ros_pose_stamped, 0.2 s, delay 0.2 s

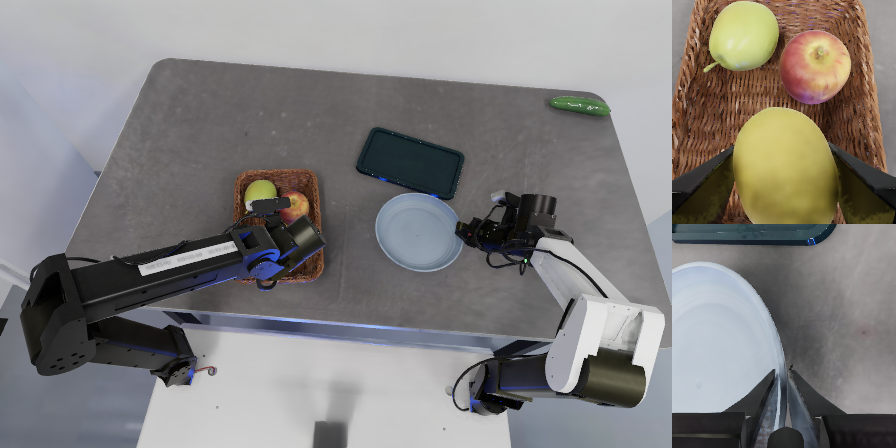R 332 -261 69, 47 46 -75, 3 -86 -51, 5. L 257 135 125, 62 14 -77, 22 -97 0, 54. Camera -91 1 848, 47 2 -88, 9 -100 2
right_pose: {position: {x: 0.3320, y: -0.2609, z: 0.0692}, orientation: {x: -0.935, y: 0.051, z: -0.238, w: 0.258}}
right_gripper: {position: 0.0055}
left_pose: {position: {x: 0.2572, y: 0.1347, z: 0.1249}, orientation: {x: -0.934, y: -0.106, z: -0.339, w: 0.036}}
left_gripper: {position: 0.0544}

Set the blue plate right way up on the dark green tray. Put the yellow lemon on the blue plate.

right_pose: {position: {x: 0.3329, y: -0.2593, z: 0.0717}, orientation: {x: -0.933, y: 0.050, z: -0.241, w: 0.264}}
right_gripper: {position: 0.0000}
left_pose: {position: {x: 0.2554, y: 0.1378, z: 0.1287}, orientation: {x: -0.935, y: -0.104, z: -0.335, w: 0.044}}
left_gripper: {position: 0.0143}
